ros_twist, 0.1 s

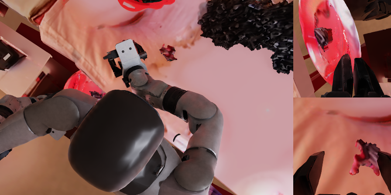R 209 196 11, 38 72 -58, 88 -48 -1, 66. L 4 223 -38, 48 -32 -82, -77 31 -57, 2. Camera -13 -57 1072, 14 11 -98, 61 -80 0

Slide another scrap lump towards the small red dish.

right_twist: {linear: {x: -0.064, y: 0.029, z: 0.000}, angular: {x: 0.05, y: 0.03, z: 0.19}}
right_gripper: {position: 0.066}
left_twist: {linear: {x: -0.006, y: -0.001, z: 0.003}, angular: {x: 0.00, y: 0.00, z: 0.00}}
left_gripper: {position: 0.000}
